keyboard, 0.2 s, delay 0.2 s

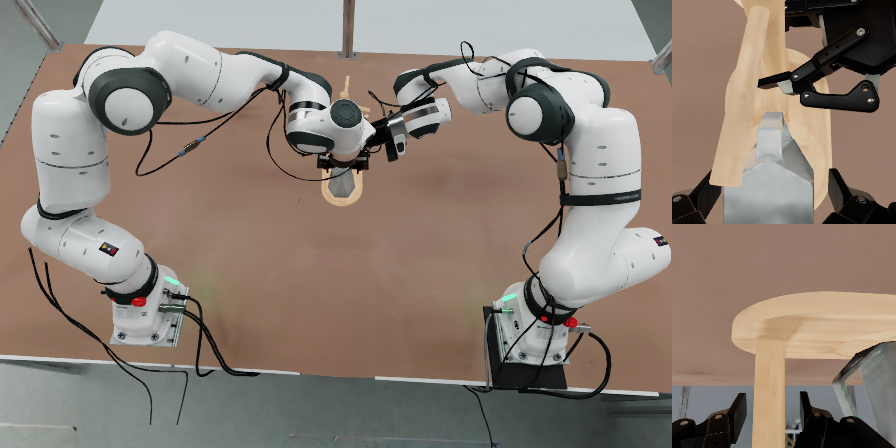R 17 1021 781, -91 41 -9, 10 0 -99, 49. L 25 996 670, 1 97 23, 100 0 -4, 88. Camera 1087, 0 90 44, 100 0 0

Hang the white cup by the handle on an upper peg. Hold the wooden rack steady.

R> x4 L> f2 s3 x4
